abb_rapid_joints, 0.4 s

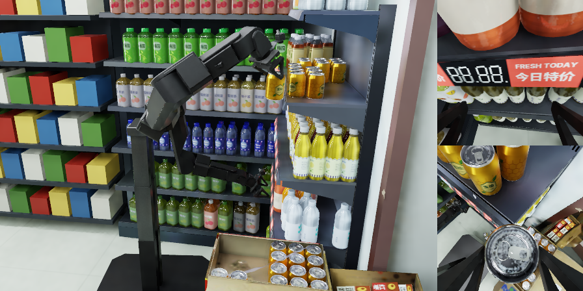R joints -148 52 115 -72 -125 13 84, 566 -323 106, 51 36 -78, 57 -82 -1, 61. L joints 8 -8 -2 66 -2 1 -16, 616 276 -643, 86 9 -51, 0 -98 -18, 99. Torso joints 49. Base. Camera 428 -1651 324, -4 94 -34, 100 4 0
T_ROB_R: MoveAbsJ [-148.1,52.0,115.5,-71.9,-124.9,12.9,83.8], vmax, fine, tool0;
T_ROB_R: g_MoveTo 60.9;
T_ROB_L: MoveAbsJ [8.4,-8.0,-1.8,66.1,-1.7,1.2,-15.6], vmax, fine, tool0;
T_ROB_L: g_MoveTo 99.3;
Set_torso [48.6];
Set_base [0.0,0.0,0.0];

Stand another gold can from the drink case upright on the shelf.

T_ROB_R: MoveAbsJ [-140.8,45.6,111.9,-65.9,-123.1,12.7,81.3], vmax, fine, tool0;
T_ROB_R: g_MoveTo 19.9;
